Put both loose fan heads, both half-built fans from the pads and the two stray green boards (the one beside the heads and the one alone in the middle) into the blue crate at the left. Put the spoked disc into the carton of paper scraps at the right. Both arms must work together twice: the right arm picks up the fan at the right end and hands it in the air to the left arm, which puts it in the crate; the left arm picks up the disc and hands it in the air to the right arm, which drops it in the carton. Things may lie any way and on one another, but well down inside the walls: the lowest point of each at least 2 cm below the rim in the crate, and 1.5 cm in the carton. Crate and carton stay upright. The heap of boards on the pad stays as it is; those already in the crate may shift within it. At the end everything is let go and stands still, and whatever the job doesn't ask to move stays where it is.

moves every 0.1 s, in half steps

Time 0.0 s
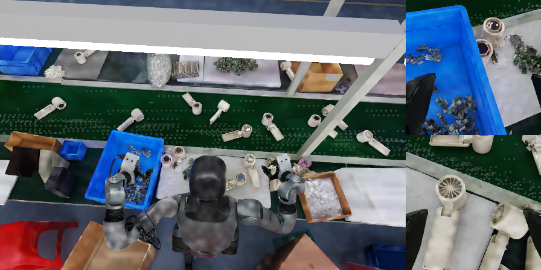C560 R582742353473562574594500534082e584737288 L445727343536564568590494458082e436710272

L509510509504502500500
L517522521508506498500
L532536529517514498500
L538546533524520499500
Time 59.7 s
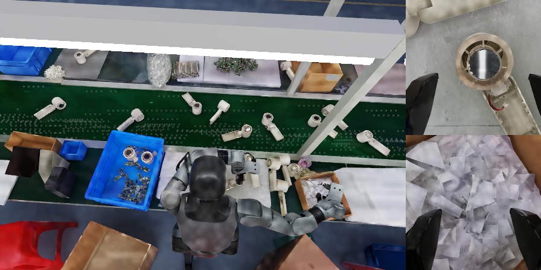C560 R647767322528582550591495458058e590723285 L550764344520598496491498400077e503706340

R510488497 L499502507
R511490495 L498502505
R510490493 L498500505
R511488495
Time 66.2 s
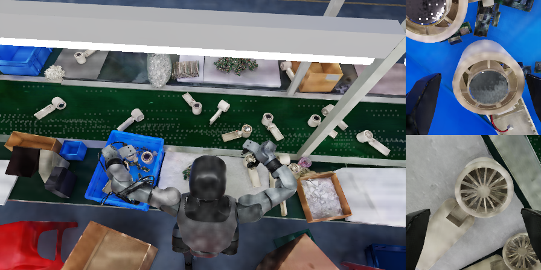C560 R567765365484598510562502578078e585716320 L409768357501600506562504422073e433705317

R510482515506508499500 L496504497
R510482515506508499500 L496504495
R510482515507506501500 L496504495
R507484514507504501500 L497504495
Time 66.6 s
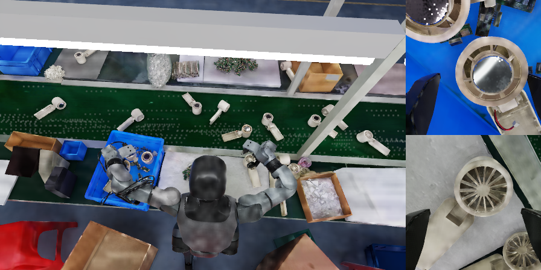C560 R567765365485598510563502578078e585716320 L409768357501600506562504422073e433705317

R508482516507504501500 L497504495
R510482515507506501500 L497504495
R510482515507506501500 L497504495
R510482515507506501500 L497504495
R510482515507506501500 L497504495
R510482515507506501500 L498502496
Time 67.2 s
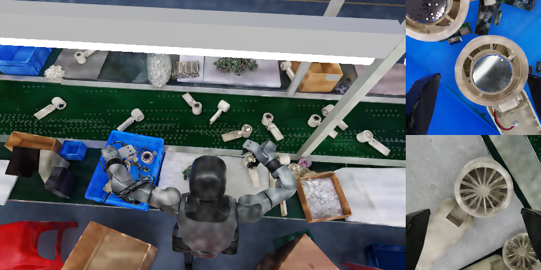C560 R567765365485598510563502578078e585716320 L409769357501600506562504422073e433705317

R510482515507506501500
R510482515507508501500
R506486513506506499500
R505486511506504499500
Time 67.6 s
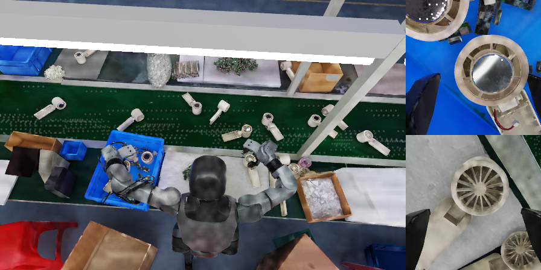C560 R568764365485598511564501577078e585716320 L409769357501600505562504422073e433705317

R505488511504502500500
R503488512
R505488511504504500500
R504488509504504500500
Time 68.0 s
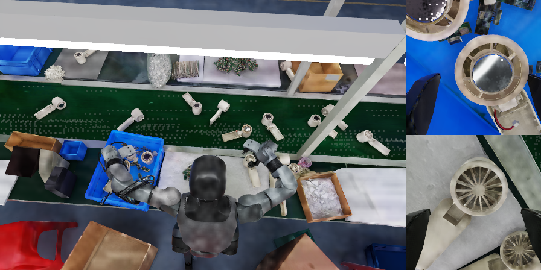C560 R568764366485598511564501577078e585716320 L409769357501600505562504422073e433705317

R504488509
R503488510
R503488510
R505488511
R503488510
R503488510
R503488512504502500500
R503488510
R505488511
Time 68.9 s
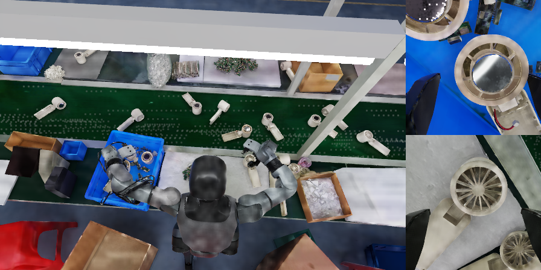C560 R568764366485598511564501577078e585716320 L409769357501600505562504422073e433705317

R504490509
R504490509
R496504515504504500500
R487520519507504501500
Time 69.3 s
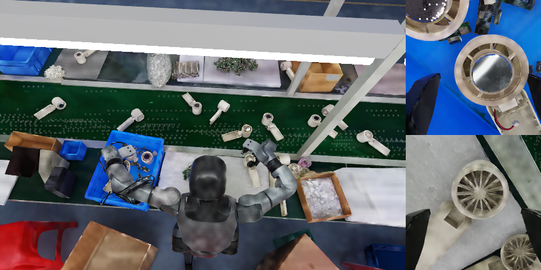C560 R567765366484598511563501577078e584717321 L409769357501600505562504422073e433705317

R488536521506506499500
R494540520504506500500
R501530521506506499500
R507522519505504497500
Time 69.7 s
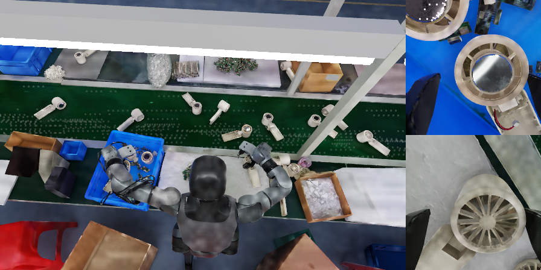C560 R564773367483598511564502577078e582722322 L409769357501600505562504422073e433705317

R508508516505502497460
R507498514505502497460
R507494510504502498460
R506494508504502498460
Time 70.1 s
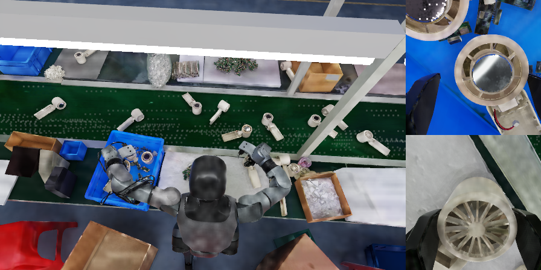C560 R564774368483598513564501577056e582722322 L409769357501600505562504422073e433705317

R506494508504502498460
R506494508504502498460
R502472517504504503490 L506486504
R499448525503506507490 L513472509504500498500
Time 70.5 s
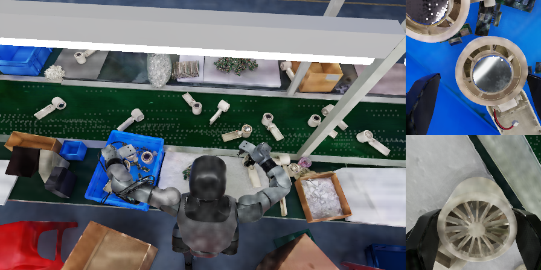C560 R564772369482598513564501577056e581721324 L410767358501600506562504422073e433705317

R484418559510514515490 L534454524509500496500
R471404583512522521490 L549446532513498494500
R451406610521534525490 L572438548518498491500
R442416623526542525490 L584434555522498490500
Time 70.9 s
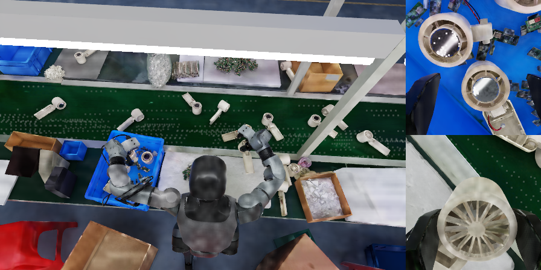C560 R556757385473593525573503569056e573716332 L419758364506599515564508424073e432702314

R436434626529552519490 L596436560524498486500
R438444625531560514490 L600438561528498484500
R445462598527558509490 L608444559530500479500
R455474577520554506490 L617446559532504478500
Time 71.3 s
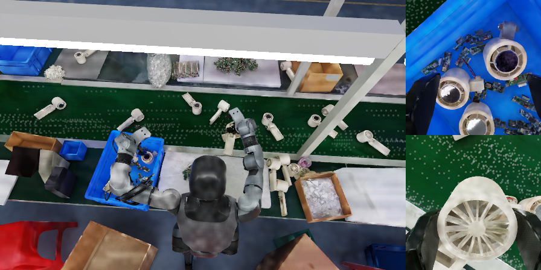C560 R542750405476584548590501544056e555712342 L435748374515594531567514427073e433701314

R463482553516550501490 L624456549532506474500
R460486541514546502490 L629464542535510472500
R458488524510542502490 L632480525534514468500
R452486516508540503490 L635490513535518467500
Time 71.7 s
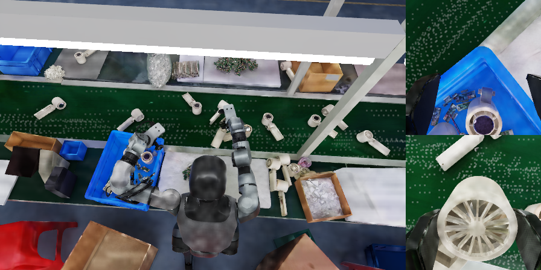C560 R535750410491581557599499517056e543708343 L456744380530583546566517427073e433700315

R452488501504538503490 L637500499535520466500
R454488491500536504490 L638504487535520466500
R450486471496538506490 L629506482530518470500
R443482454493540508490 L617502484527516474500
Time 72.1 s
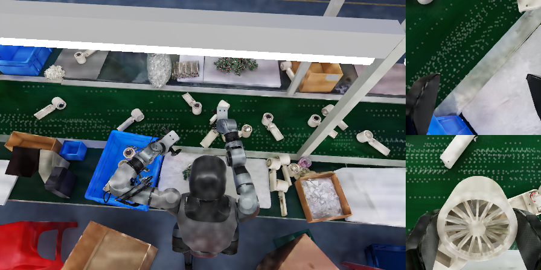C560 R527752406505584553600499492056e537707342 L476747378548568556562519424073e433702314

R438472445492538511490e446570484 L594498492521510479500
R444456447494532514490 L581494497518508482500
R474450477499526507490 L559494503514504487500e502522523
R482464495502514504490 L542494504511504490500e502524519
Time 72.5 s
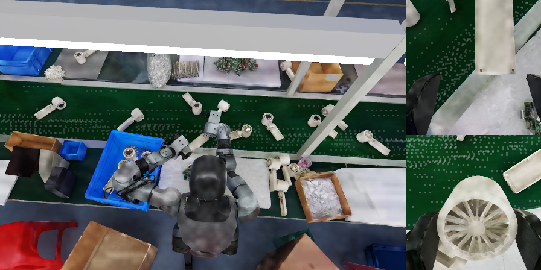C560 R518750397508588546597505474056e529716339 L488752377555561557561518423073e434704319

R488470508504506500490 L528478511513504494500
R487478506 L521460516518504496500
R495482507505498497490 L510478506510502497500
R497480508507498497490 L507486501506502499500
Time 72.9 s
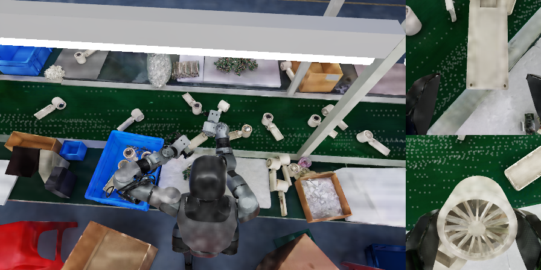C560 R516749397508589545596505473056e529714340 L490749378556557560562520424073e434705320

R499478507507498497490 L509486500
R499478507507498497490 L507488501
R497478508507498497490 L507488501
R497478508508498498490 L507488501
R497480508508498498490 L507488501
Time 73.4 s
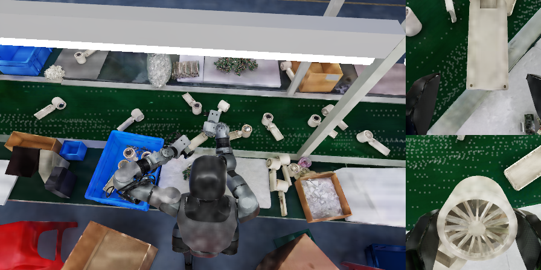C560 R517749397508589545596505472056e529714340 L490749378556557560561520424073e434705320

R497478508508498498490 L507488501
R495482507507498497490 L507488501
R495482507507498497490 L507488501
R495482507507498497490 L507488501
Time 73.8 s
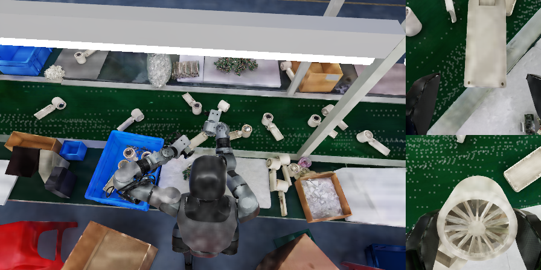C560 R517749397508589545596506472056e529714339 L490749378556557560561520424073e434705320

R495484504507496497490 L509488500
R495482504507496497490 L509488500
R496482506507496497490 L506492499
R496480506505498497490 L504492500
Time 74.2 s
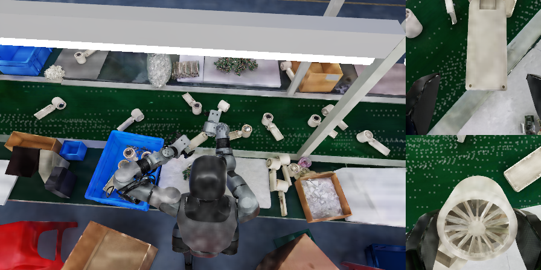C560 R517749397508589545596506472056e528715339 L490749379556556560561520424073e434705320

R495482507505498497490 L504492500
R495480507507498497490 L504492500
R495478509507498497490 L504492500
R497478508507498497490 L504492500
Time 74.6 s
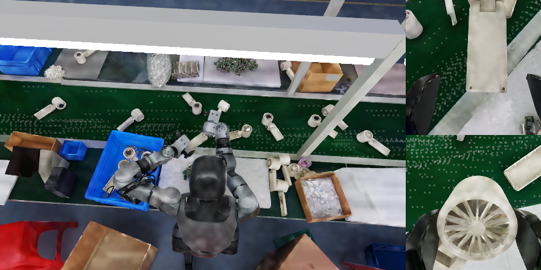C560 R517749397508589545596505472056e529715339 L491748379557556560561521424073e434705320

R497480508507496497490 L504494498
R497478508507496497490 L504496498
R497478508507496497490 L502496499
R497480508507498497490 L501496502
